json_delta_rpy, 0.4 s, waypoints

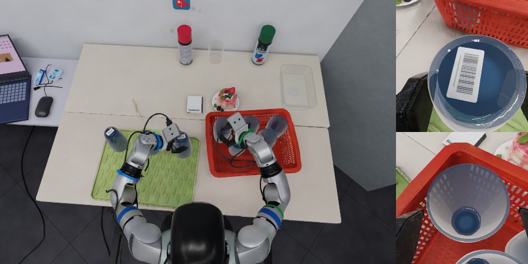R 412 -101 138, 61 47 -64, 60 -80 -1, 81. L 367 68 116, 31 -74 -60, -92 -40 2, 64. Camera 20 8 1015, 39 0 -92, 2 -100 0

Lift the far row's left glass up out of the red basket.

{"right": {"position": {"x": 12.6, "y": 10.5, "z": -15.1}, "rotation": {"roll": -0.1, "pitch": 0.0, "yaw": 0.4}}, "left": {"position": {"x": -1.0, "y": -1.4, "z": -11.7}, "rotation": {"roll": 0.2, "pitch": 0.1, "yaw": -0.4}, "grip": 0.59}}
